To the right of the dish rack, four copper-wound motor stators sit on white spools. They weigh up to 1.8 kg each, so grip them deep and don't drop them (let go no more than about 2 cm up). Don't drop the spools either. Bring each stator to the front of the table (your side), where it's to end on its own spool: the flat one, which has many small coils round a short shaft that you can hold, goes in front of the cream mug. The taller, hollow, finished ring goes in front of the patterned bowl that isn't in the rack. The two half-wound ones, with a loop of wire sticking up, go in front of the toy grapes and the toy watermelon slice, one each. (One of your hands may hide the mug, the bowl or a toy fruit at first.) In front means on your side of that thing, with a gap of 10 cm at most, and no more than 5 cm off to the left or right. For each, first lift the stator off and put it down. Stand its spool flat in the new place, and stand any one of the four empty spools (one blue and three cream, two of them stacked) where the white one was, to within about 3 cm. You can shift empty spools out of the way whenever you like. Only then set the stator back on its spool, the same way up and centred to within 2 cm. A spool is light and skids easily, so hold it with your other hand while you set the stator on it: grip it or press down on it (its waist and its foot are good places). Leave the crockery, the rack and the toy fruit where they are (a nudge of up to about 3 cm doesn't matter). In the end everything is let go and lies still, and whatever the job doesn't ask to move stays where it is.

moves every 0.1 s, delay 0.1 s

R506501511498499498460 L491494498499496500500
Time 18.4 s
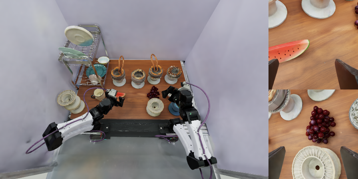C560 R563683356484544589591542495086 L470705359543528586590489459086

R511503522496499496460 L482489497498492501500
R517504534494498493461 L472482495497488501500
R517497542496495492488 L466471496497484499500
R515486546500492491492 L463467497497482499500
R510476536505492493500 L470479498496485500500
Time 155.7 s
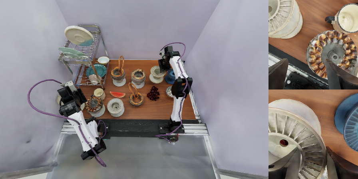C560 R565701423493592538598498521037 L404679338465571561587500550057

R501515522502503502490
R500517527504503502490
R500510525505503502490
R500510521506503502490
R500504518507502502490
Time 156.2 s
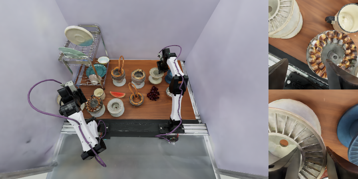C560 R565713427494594533598499520037 L404679338465571561587500550057

R500504518508502502490
R500508514505501502490
R500509511504501502490
R501507510504501502490
R501507508504501502490
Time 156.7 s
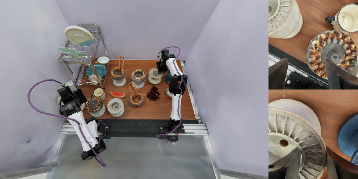C560 R564717430493593535598499520037 L404679338465571561587500550057

R501506507504501501490
R501504508504501501490
R501501509505501501490
R501500508504501502490
R501500506503501502490
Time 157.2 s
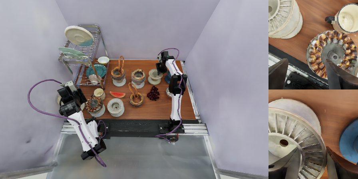C560 R564721431493593536598499520038 L404679338465571561587500550057

R501499504503501501490
R502499504
R502499503
R501498502
R501498501
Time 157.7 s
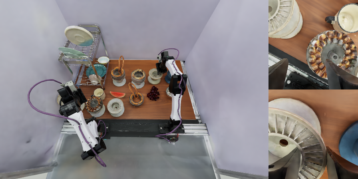C560 R564721432493592537598499520038 L404679338465571561587500550057

R501498501
R501498501
R501498502
R501498502
R501498501
